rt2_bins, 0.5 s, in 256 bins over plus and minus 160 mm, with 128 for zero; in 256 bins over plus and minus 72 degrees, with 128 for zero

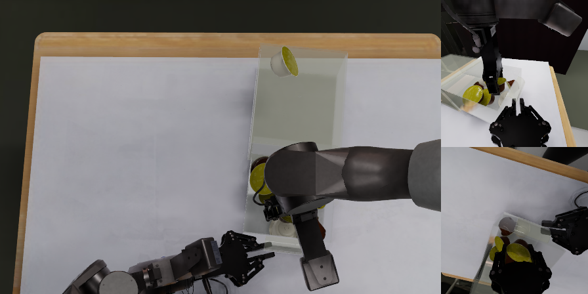R 333 -115 86, 4 -7 -100, -24 97 -8, 51. L 266 -73 74, 26 -93 -26, -96 -27 0, 9. Camera 98 4 1235, 29 0 -96, 0 -100 0

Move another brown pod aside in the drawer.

0 122 150 118 158 135 147 218 128 128 128 128 128 128 255
